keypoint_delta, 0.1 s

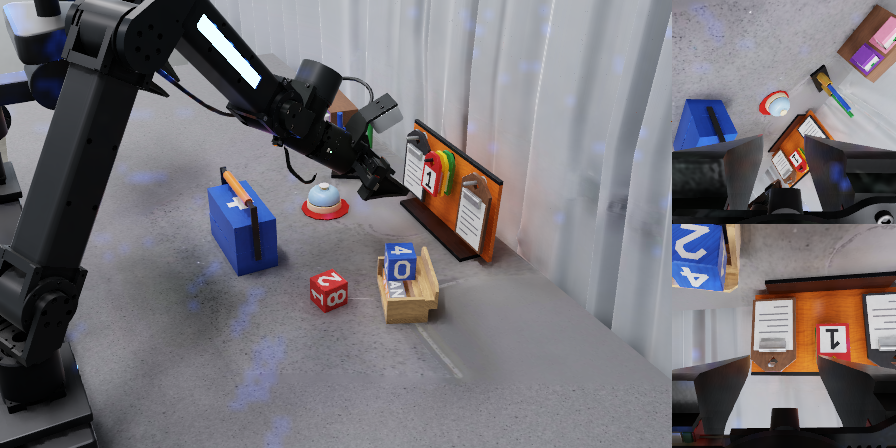R 87 467 874, 80 57 21, -27 1 96, 60. L -282 397 1086, 73 69 3, 43 -49 76, 32. Camera 611, 0 53 85, 100 0 0

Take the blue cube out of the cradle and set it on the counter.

R482509476503494481513492493 L488487512500496518502502509
